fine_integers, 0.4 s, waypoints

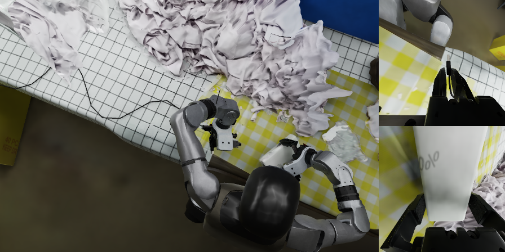R 253 -86 39, 14 56 -82, 42 72 56, 72. L 167 154 44, -55 3 -83, -36 89 27, 8. Camera -27 161 1154, 20 8 -98, 39 -92 0
25346,-8569,3935,7119,29047,9446,7172,16712,15399,4446,5787,-25052,-2123,847

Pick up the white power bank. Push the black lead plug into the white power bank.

27002,-5517,5797,11465,22053,12353,2953,18065,14460,4948,12763,-21407,-377,0
